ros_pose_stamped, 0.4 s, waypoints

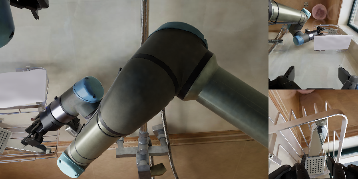R 530 320 63, 5 70 -71, -96 22 15, 45. L 376 226 670, 46 -1 -89, 2 100 0, 87. Camera -242 69 1167, 64 -7 -76, -11 -99 0
right_pose: {position: {x: 0.5303, y: 0.3201, z: 0.0625}, orientation: {x: -0.555, y: 0.740, z: 0.288, w: 0.248}}
right_gripper: {position: 0.0447}
left_pose: {position: {x: 0.3759, y: 0.2263, z: 0.6699}, orientation: {x: 0.012, y: 0.972, z: -0.002, w: 0.237}}
left_gripper: {position: 0.0870}

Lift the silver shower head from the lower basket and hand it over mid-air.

right_pose: {position: {x: 0.5380, y: 0.3463, z: 0.0210}, orientation: {x: -0.567, y: 0.731, z: 0.282, w: 0.253}}
right_gripper: {position: 0.0444}
